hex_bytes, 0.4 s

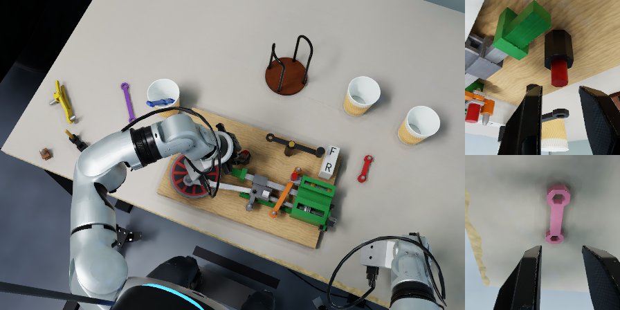R 356 889 73, 34 94 -6, 21 -1 98, 26. L 15 858 304, 44 87 20, -43 1 90, 26. Camera 944, 0 94 33, 100 0 0

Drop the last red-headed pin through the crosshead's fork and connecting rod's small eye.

800800800800800800ACE7F47FE8968047F580BAFD
